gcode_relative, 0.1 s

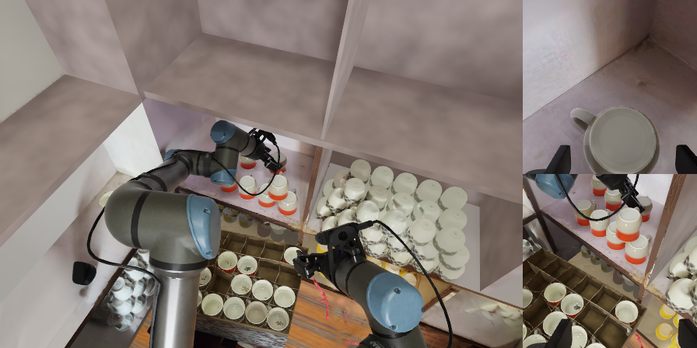R 454 -40 273, 56 43 -71, 61 -80 0, 87. L 873 175 61, 46 -47 -76, -71 -70 0, 87. Camera 80 -20 1002, 59 19 -78, 30 -95 0

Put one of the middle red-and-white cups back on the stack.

T2 G91 G1 X1.4 Y-1.2 Z-2.0 A0.0 B0.0 C0.0 S87.5
